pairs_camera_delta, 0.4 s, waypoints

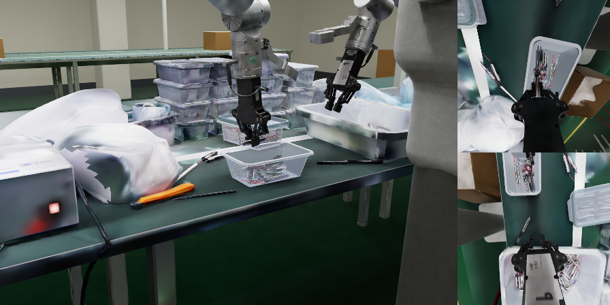R 250 -113 1028, -37 93 5, -51 -24 83, 20. L 50 -28 916, 8 93 37, 67 22 -71, 10. Camera 315, 0 -96 -28

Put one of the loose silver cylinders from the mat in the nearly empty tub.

R: position x=+0 y=+1 z=+0 rotation rx=+0.0 ry=+0.2 rz=+0.4 grip=+1 | L: position x=+33 y=+40 z=-6 rotation rx=-0.8 ry=+9.9 rz=+3.5 grip=-10
